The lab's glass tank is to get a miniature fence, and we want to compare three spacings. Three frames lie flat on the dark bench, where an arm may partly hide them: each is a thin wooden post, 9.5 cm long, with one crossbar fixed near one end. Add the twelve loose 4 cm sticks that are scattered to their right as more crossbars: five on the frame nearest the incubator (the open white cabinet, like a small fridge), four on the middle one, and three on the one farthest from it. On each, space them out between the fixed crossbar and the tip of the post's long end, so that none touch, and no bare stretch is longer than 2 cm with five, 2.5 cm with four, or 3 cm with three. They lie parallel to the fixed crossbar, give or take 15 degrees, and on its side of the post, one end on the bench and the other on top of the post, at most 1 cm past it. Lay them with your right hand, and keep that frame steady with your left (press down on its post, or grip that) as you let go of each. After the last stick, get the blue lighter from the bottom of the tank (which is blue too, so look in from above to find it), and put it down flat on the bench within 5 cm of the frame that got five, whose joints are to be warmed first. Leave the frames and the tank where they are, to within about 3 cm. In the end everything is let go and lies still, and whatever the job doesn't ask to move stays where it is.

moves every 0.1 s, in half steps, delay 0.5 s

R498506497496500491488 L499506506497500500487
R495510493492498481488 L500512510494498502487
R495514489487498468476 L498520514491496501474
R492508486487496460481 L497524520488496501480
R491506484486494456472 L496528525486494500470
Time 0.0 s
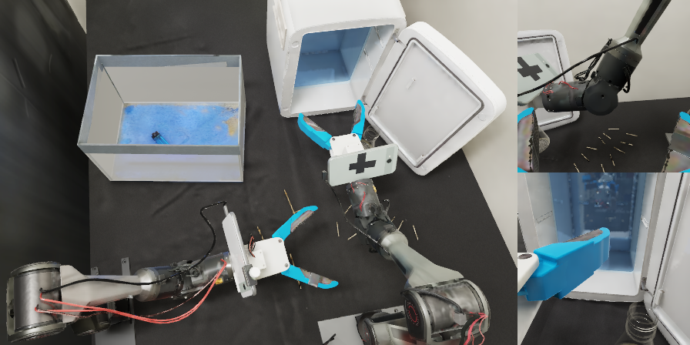C569 R542686369483502598598502517136 L538678283596498527527511404136

R494506482486494456481 L494526529484494499479
R499508478483492456472 L494522526484494499470
R501510477483492456481 L494522526484494499480
R503510473482490457472 L496522525484494499470
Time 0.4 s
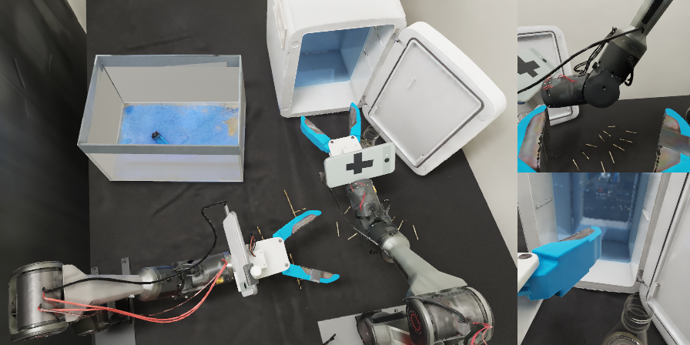C569 R541691367482513597597487520101 L538682284596501528528509404100

R504512470482488457481 L495522523486494500479
R506512467483486458473 L495522523487494499470
R506512464483484458481 L493522525486494498480
R508514460481482459472 L494526526484494499472
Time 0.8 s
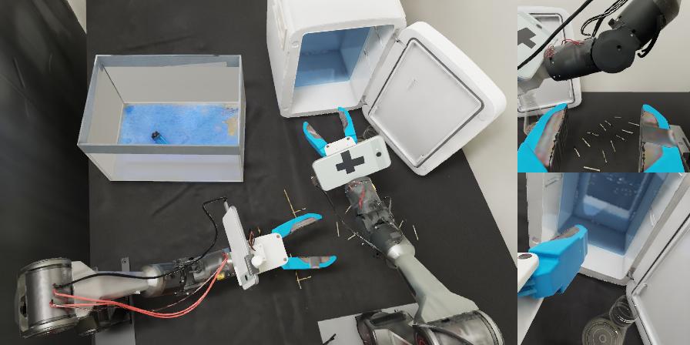C569 R540694363482526595591468526069 L537686288595505531531503405066

R508514460481480459481 L493524525484494499481
R510516456481478459491 L495522523486494498484
R512518452483476458500 L493524522486494498494
R513520449482474461500 L493524522486494498500
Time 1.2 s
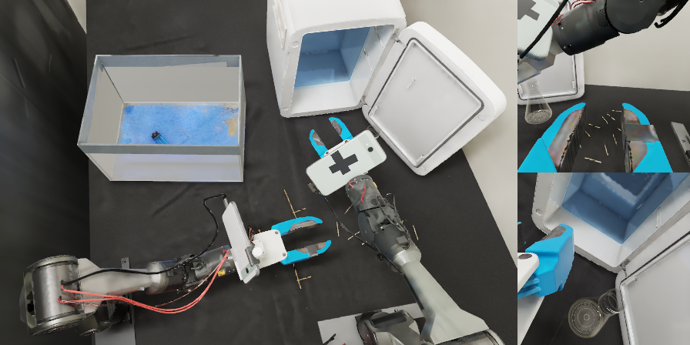C569 R542698357483543589578451539028 L536692292594509533534496406021

R515520448481474462500 L493524522486494498500
R517520448482472464500 L493522522486494498500
R519520447482470464500 L493522522486494498500
R525522445480470465500 L493522522486494498500
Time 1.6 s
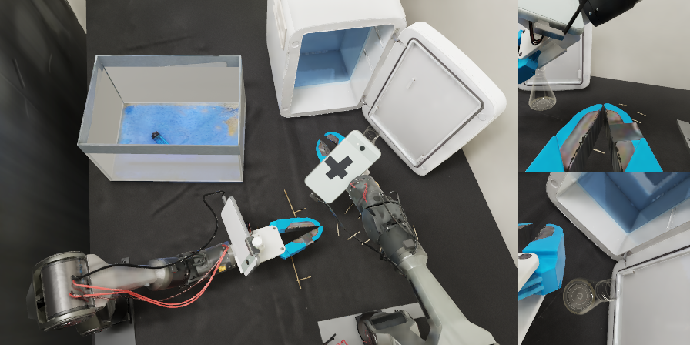C569 R544703349483557581560441554014 L535697296592512536537489408000

R528522446480470468500 L492522520487494499500
R531520446480470468500 L492524520487494499500
R532520445480470468500 L492524520486494498500
R534520444481468469500 L492526520484494499500
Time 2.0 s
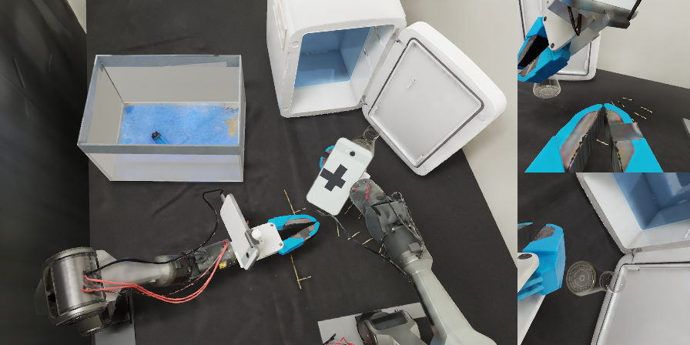C569 R545707342483567572541438567014 L534702299591515538540483410000

R537520445479468471500 L494526519484494499500
R542520445479466471500 L494524519486494498500
R541520444479466471500 L493526517487494499500
R544522444478464472500 L494524519486494498500
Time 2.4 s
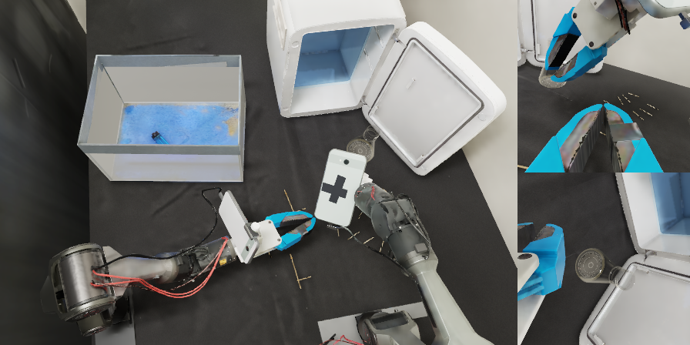C569 R549712333485579560518443580014 L533706302590519540544478413000

R546522443475464471500 L494522519486494498500
R548520444475464471500 L494522519486494498500
R549522445476466473500 L494520519488494496500
R538514461482476481500 L498512514490496497500
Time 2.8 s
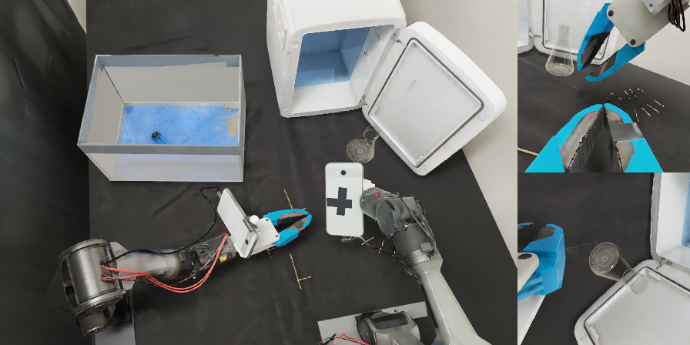C569 R555717322488588546492453588014 L531713305588524542548471417000

R536512465483478483500 L499508513492496496500
R533510467484480484500 L501504512492498496500
R534510468485480486500 L501504512492496496500
R530508474486484488500 L503500510495498496500
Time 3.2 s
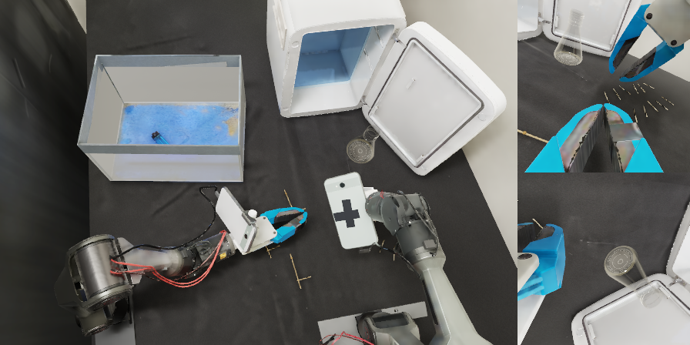C569 R561720315492594534471465589014 L530717308586527543551467421000

R527506476489486491500 L504498509497498495500
R524504478490488490500 L504496509497498495500
R523502481491488491500 L506494508497498495500
R523504481491490491500 L506490508498498494500
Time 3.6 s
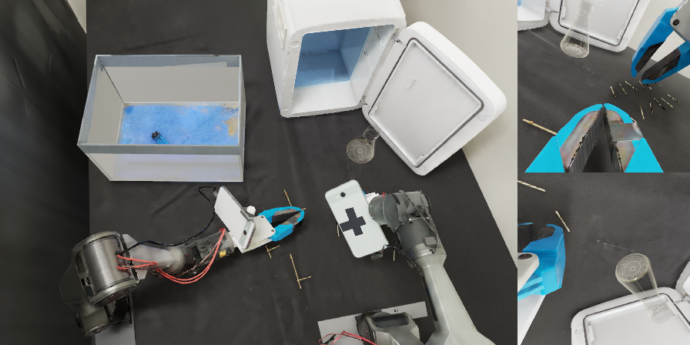C569 R565722310496597526459475588014 L529721309585530544552463423000

R522504479490490493500 L506490508498498494500
R522504479490490493500 L506490508498498494500
R519504482491494494500 L506486508498498494500
R514502488494496495500 L507484507498498494500
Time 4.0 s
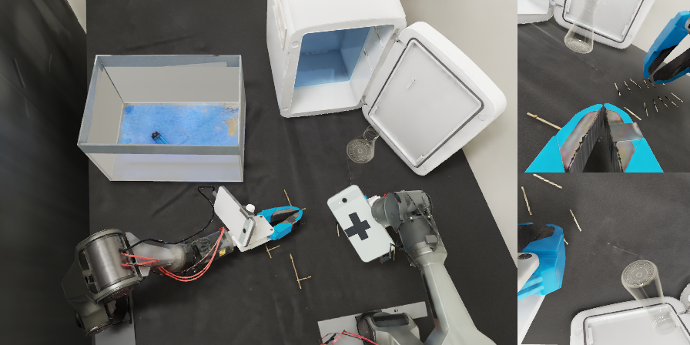C569 R567723307498598521452480586014 L528723310584531544553462424000

R511500492 L507484507
R510498493 L507484507
R508498494 L506484505
R508498494 L506486505
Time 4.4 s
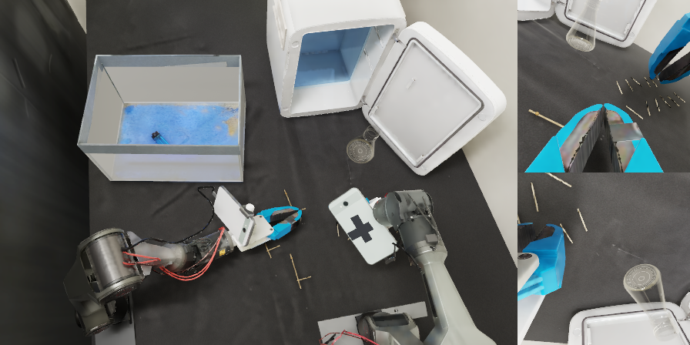C569 R569723305499598518447484584014 L528724310584532544554461425000

R508498497 L504490502
R506498498 L502492503
L501494502
L501496502
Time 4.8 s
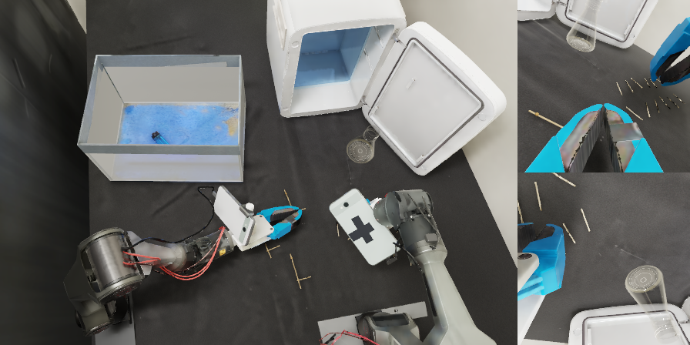C569 R570723305500598518447485584014 L528723311584531544554460426000

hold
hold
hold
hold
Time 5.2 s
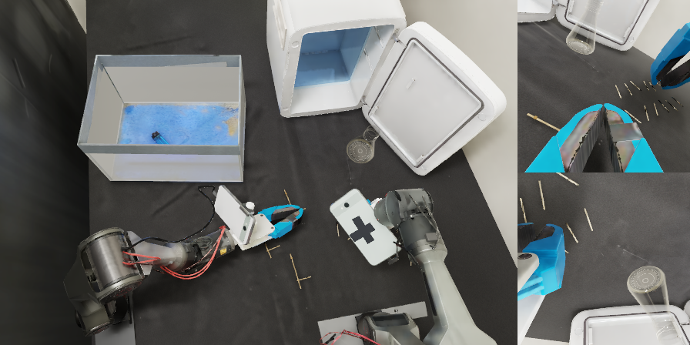C569 R571723304501599517446486583014 L529723311584531544554460426000

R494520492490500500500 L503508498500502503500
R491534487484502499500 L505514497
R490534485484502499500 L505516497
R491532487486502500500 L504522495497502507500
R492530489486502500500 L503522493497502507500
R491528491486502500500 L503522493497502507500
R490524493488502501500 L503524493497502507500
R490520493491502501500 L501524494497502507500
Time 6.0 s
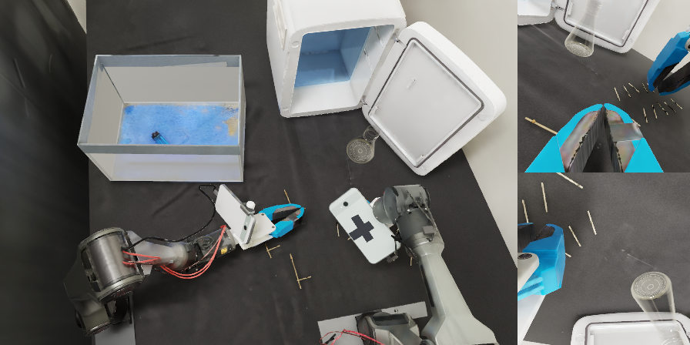C569 R571728303502600509447493584014 L529722312584530544553460426000

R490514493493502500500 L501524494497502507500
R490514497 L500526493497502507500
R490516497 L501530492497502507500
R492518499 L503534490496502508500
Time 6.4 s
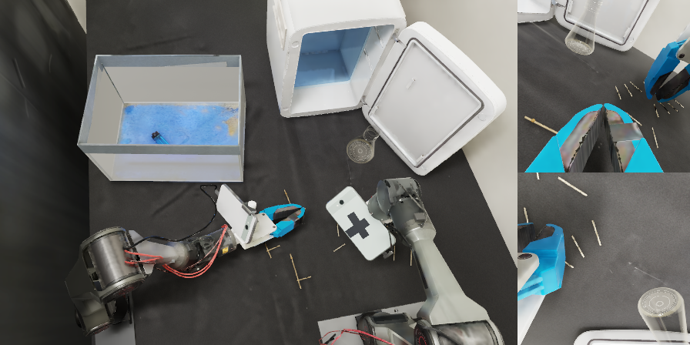C569 R571732302502600502447499585014 L530723312584531544554460426000

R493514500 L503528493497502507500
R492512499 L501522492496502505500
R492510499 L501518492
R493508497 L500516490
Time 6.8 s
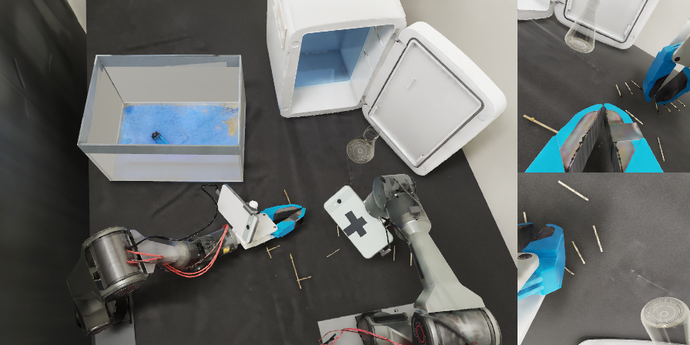C569 R570734301502600499447502585014 L530725312584532544554460426000

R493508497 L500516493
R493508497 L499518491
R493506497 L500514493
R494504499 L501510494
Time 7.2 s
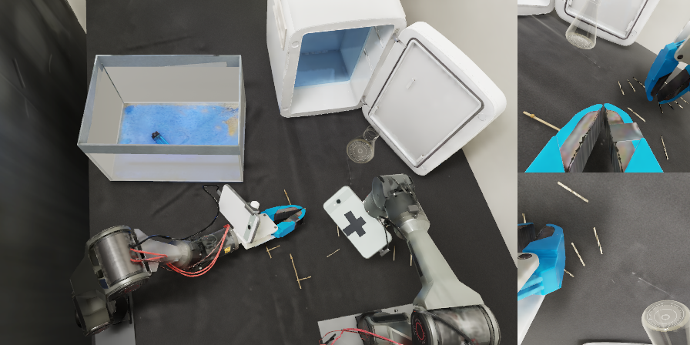C569 R570735301502600499447502585014 L530726312584533543554460426000

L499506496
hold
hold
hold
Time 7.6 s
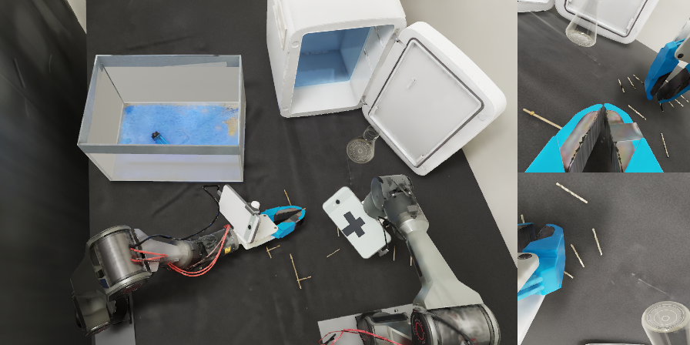C569 R570735301502600499447502585014 L530727311584534543554460426000

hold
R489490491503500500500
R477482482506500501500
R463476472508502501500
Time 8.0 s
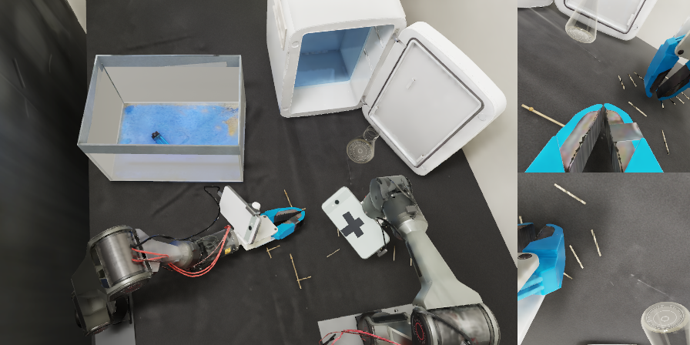C569 R570736301502600500447502585014 L530728311584535542554460426000

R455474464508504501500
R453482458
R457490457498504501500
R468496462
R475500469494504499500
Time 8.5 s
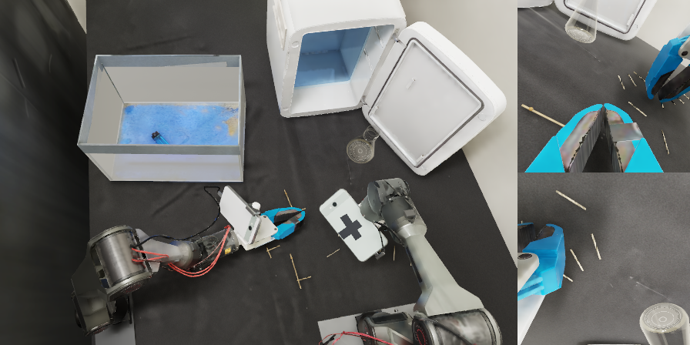C569 R566734299502600502447499585014 L530728311584535542554460426000

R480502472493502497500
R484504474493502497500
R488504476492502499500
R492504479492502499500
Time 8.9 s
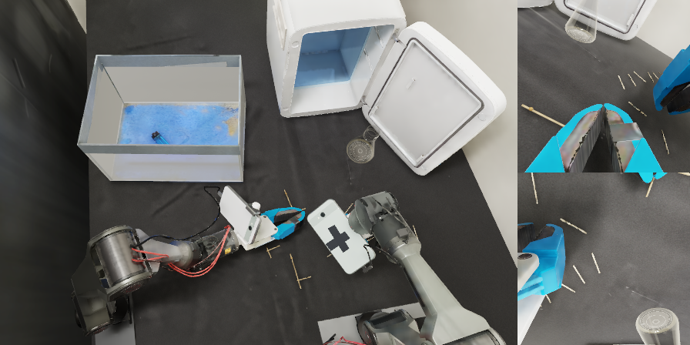C569 R559732294501600505448497586014 L530728311584535542554460426000

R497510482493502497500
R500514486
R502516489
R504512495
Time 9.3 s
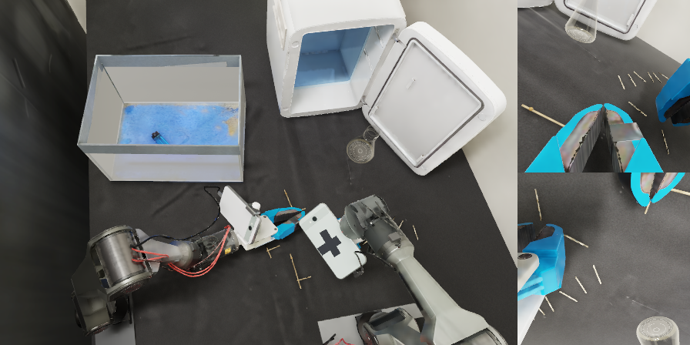C569 R555733292502600503449498586014 L530728311584535542554460426000

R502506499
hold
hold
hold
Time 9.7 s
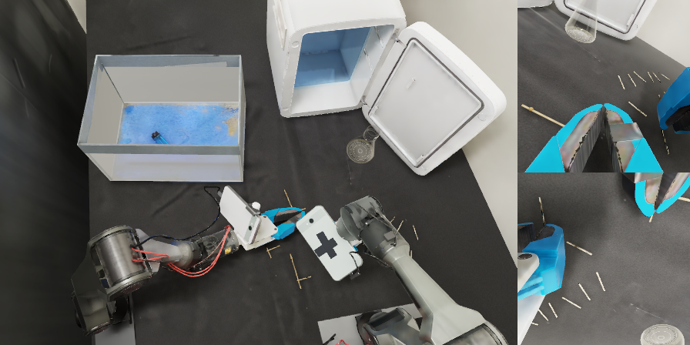C569 R554735289503600500450502587014 L530728311584535542554460426000

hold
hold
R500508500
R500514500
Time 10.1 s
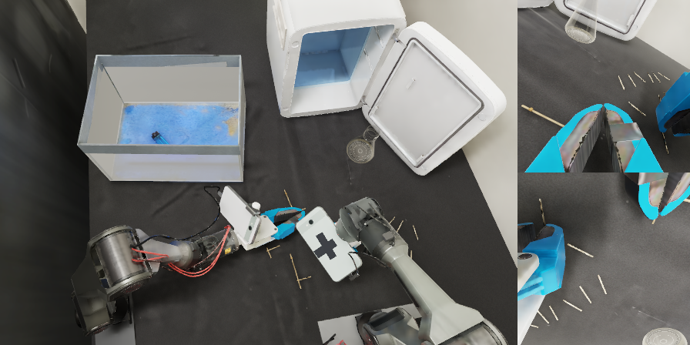C569 R554735289502600500450501587014 L530728311584535542554460426000

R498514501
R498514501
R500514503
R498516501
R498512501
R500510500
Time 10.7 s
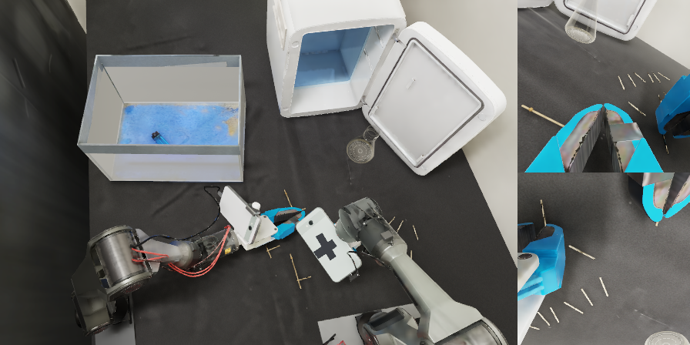C569 R555737288503600499450502587014 L530728311584535542554460426000

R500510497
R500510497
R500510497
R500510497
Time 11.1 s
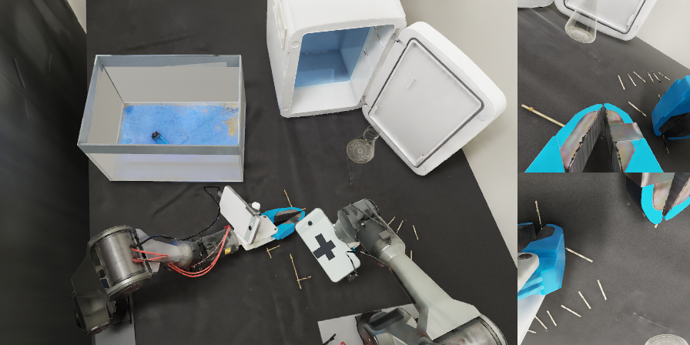C569 R554738289503600500450501587014 L530728311584535542554460426000

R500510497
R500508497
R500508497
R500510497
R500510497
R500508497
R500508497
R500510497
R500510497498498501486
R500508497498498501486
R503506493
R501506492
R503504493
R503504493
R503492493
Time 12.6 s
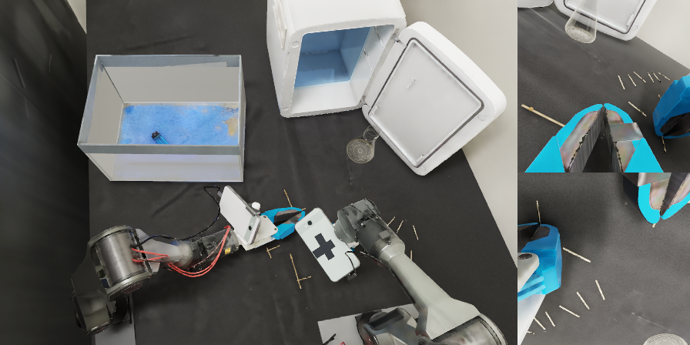C569 R554739290502600501450500587001 L530728311584535542554460426000

R503480493
R492476513497502500500 L503510500
R482472533498506501500 L504520502500500503500
R468466559501510504500 L501522502
R461464577505512507500 L501518502500500503500
R457466582506514508500 L502510503
R460468582509514509500 L502508503500500503500
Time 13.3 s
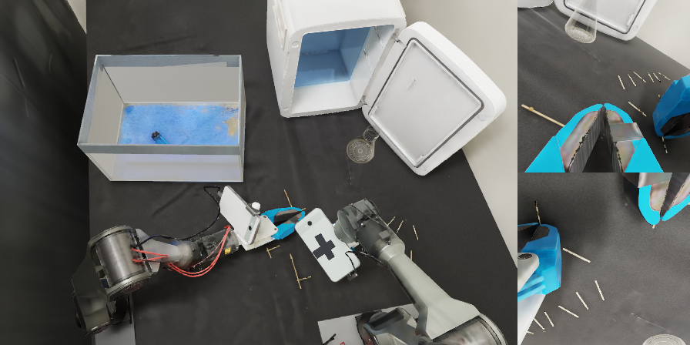C569 R554738290503600499450502586001 L530729311583535542554460426000

R460472582509516509500 L502508503
R461474584509516509500 L504508502
R461478584507516510500 L502510503
R463480583507514510500 L502508503
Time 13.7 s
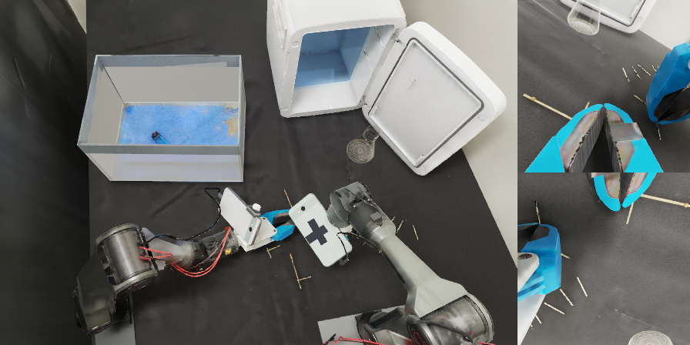C569 R548736299501600500453500588001 L530733310583538542555460427000

R476480559505512507500 L505500504500500500500
R478482552505510507500 L504502502
R480482548503510505500 L502504503
R480482551505510507500 L502504503
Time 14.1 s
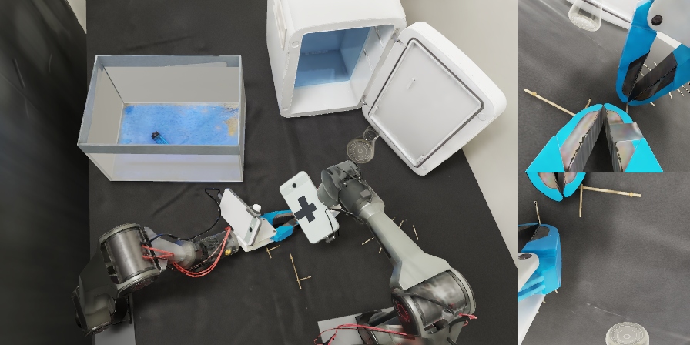C569 R541736312497600503459496591001 L529735310582539542556461427000

R484480543503508505500 L502504503
R488480535503508505500 L502504503
R490480531505506504500 L502504503
R492480527505506504500 L502504503
